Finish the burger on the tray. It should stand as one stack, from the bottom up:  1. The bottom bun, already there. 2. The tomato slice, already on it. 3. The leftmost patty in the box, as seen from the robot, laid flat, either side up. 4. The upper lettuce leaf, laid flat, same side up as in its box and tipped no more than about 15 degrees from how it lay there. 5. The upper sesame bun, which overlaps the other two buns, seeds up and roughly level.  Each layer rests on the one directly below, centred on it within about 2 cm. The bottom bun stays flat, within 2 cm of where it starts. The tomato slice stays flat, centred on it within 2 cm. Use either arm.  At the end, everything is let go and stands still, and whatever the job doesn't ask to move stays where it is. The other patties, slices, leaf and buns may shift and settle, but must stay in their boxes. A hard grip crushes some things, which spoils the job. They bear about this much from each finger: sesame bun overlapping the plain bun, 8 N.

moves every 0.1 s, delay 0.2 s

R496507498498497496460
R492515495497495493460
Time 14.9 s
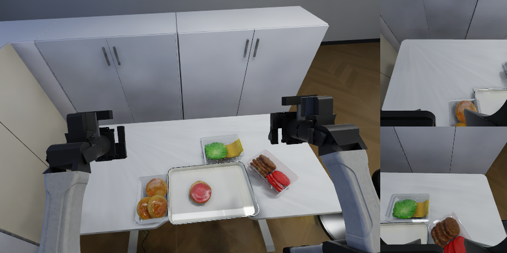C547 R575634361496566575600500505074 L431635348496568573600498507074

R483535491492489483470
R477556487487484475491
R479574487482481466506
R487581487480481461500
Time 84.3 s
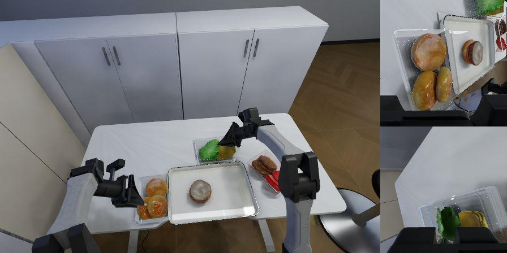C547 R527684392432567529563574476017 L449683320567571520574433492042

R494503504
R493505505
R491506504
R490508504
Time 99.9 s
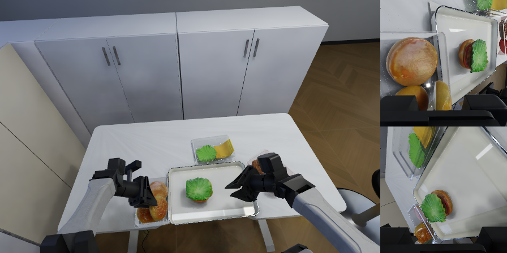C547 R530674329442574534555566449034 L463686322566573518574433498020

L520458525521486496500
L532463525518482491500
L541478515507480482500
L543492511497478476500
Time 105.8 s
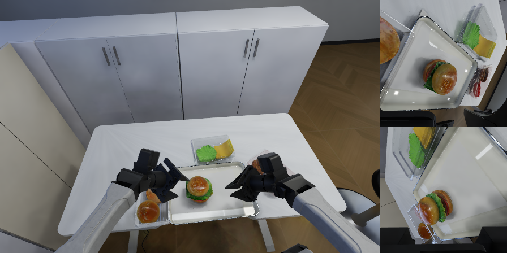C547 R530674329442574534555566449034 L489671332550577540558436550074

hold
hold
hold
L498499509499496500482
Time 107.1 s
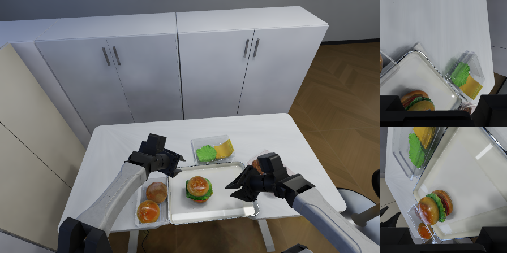C547 R530674329442574534555566449034 L487675364526579555529439573040

L496540571499465502500
L502547564499472502500
L510544550499482502500
L515539539498488502500
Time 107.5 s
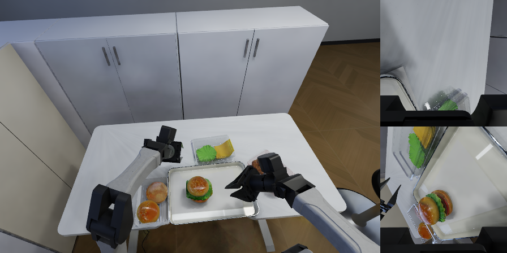C547 R530674329442574534555566449034 L485688387505581558504442581040

L521522527500493502500
L525510519501495501500
L525503513501497501500
L524502512501497501500
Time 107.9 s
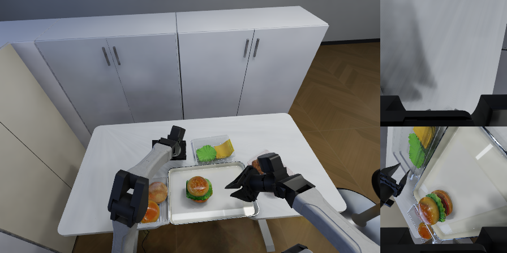C547 R530674329442574534555566449034 L489699395499583556498444583040

L521504510501497501500
L521507509500497502500
L522508508
L525508508
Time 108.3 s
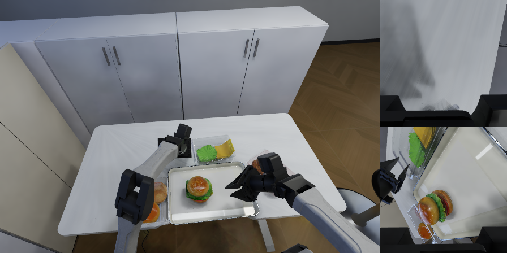C547 R530674329442574534555566449034 L494697398498583556497444582040

L526508507
L526508506
L523508505
L520508504
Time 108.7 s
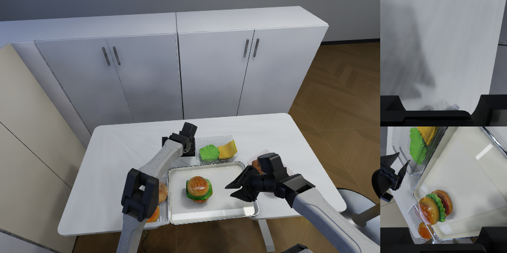C547 R530674329442574534555566449034 L499697399497582556498443582040

L515508503
L513509502
L512509502
L512509502
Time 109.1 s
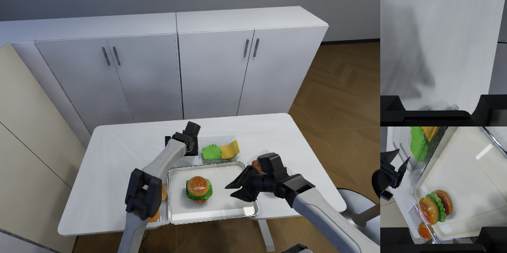C547 R530674329442574534555566449034 L501697400497582557497443582040

L512509501
L512509501
L510509500
L506509499
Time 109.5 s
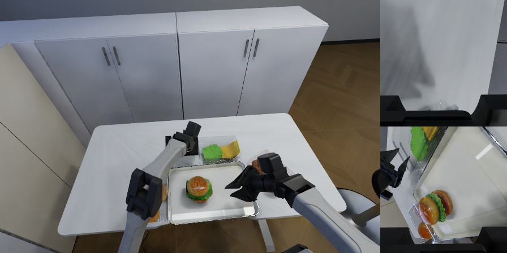C547 R530674329442574534555566449034 L502697401497582557497443582040

L502509498
L500509498
L499509498
L499509498
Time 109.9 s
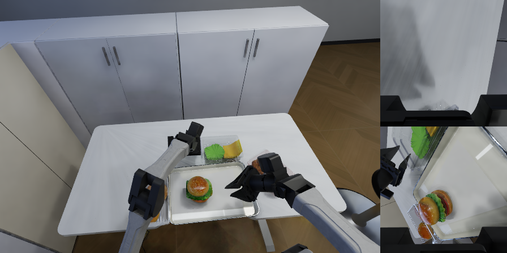C547 R530674329442574534555566449034 L504697401497582558496442582040

L499507498
hold
L498493500
L498492501
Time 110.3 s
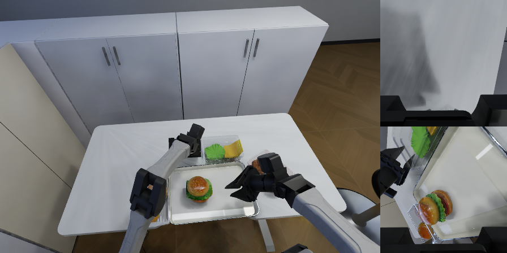C547 R530674329442574534555566449034 L504701400496583556497444583040

L498493501
L498493501
L498493500
L498493501
L498493500
L498493500
L495492500
L493491499
L485483496502500499500
L477475493503500498500
L467461488504502498500
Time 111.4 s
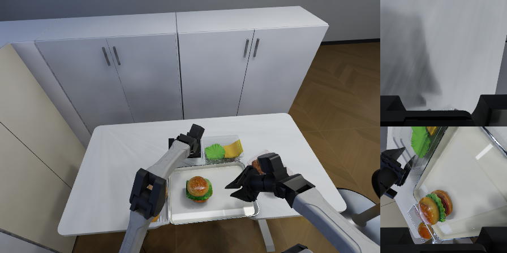C547 R530674329442574534555566449034 L503701398495584555498445584040

L462451484504505497500
L462447477504512497500
L466448472504518497500
L469455465503523498500
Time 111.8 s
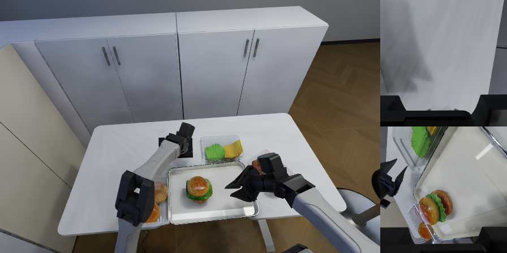C547 R530674329442574534555566449034 L491689393497582557498443582040

L472461461504526499500
L475468459504526500500
L476472458505525500500
L484480467505521500500
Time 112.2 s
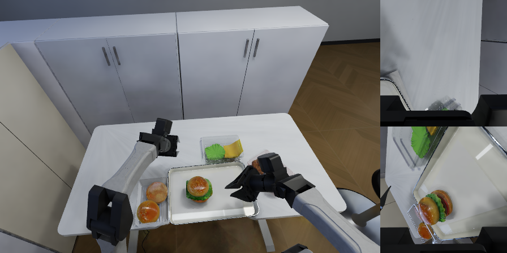C547 R530674329442574534555566449034 L478674382510580559512440579040

L489487475504517500500
L497495487502512500500
L501501494501508499500
L501503498500505499500
